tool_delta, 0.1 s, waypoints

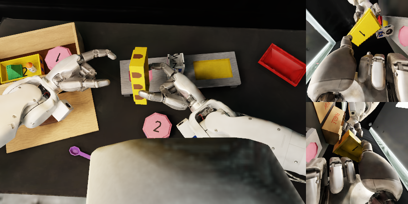R -21 618 240, -99 7 8, -10 -42 -90, 74, tips -64 -48 202, -65 -137 202, -28 -75 100, -8 -78 93, 10 -86 82. L -116 601 266, 99 5 -11, 8 39 92, 80, tips -57 52 198, -58 146 198, -26 77 97, -6 79 93, 13 86 84. Camera 783, 0 96 30, 100 0 0

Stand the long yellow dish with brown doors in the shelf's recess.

R478502485492511489457 L493520441494544512512t498496499i498506499
